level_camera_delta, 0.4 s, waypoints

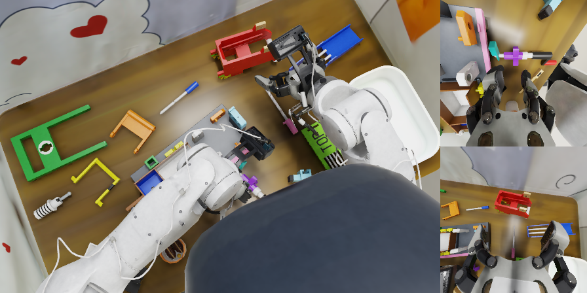R 127 830 368, -44 57 69, 84 -2 55, 120. L 43 953 118, 26 96 6, 69 -14 -71, 34. Camera 1030, 0 98 21, 100 0 0

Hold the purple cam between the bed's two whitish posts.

L505504499499501500499
